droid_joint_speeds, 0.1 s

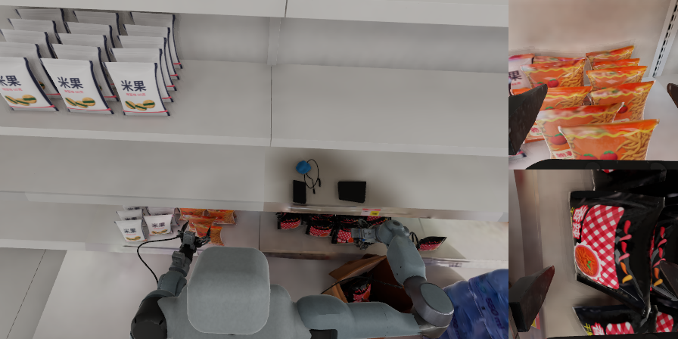R joints -21 9 -39 76 2 14 -43, 445 -543 250, 33 16 -93, 94 4 34, 96. L joints 102 -73 -32 -129 -13 13 2, 413 199 385, 95 -17 -27, -18 -98 1, 101. Camera -82 -36 1602, 55 0 -84, 4 -100 2

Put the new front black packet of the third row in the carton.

[0.07, 0.29, 0.01, -0.31, -0.11, 0.04, -0.06, 0.01, 0.00, 0.00, 0.00, 0.00, 0.00, 0.00, 0.00, 0.00]
